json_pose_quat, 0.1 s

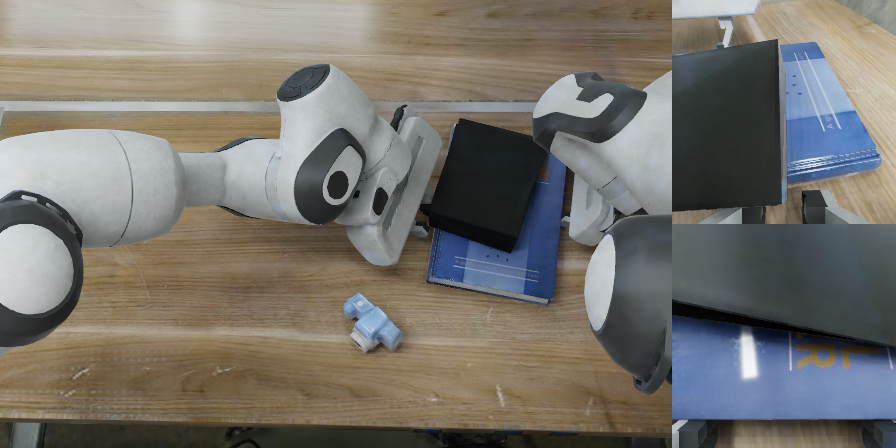R 620 -332 18, 5 29 -96, 98 -20 -1, 78. L 566 -124 37, -22 -55 -80, -93 36 0, 20. Camera 80 -9 1040, 43 0 -90, 1 -100 0
{"right": {"position": [0.620, -0.332, 0.018], "rotation": [0.095, -0.767, -0.625, -0.112], "gripper": 0.078}, "left": {"position": [0.566, -0.124, 0.037], "rotation": [0.259, 0.539, -0.782, 0.176], "gripper": 0.020}}

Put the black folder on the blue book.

{"right": {"rotation": [0.095, -0.766, -0.625, -0.112]}, "left": {"position": [0.568, -0.121, 0.041], "rotation": [0.261, 0.539, -0.781, 0.178]}}
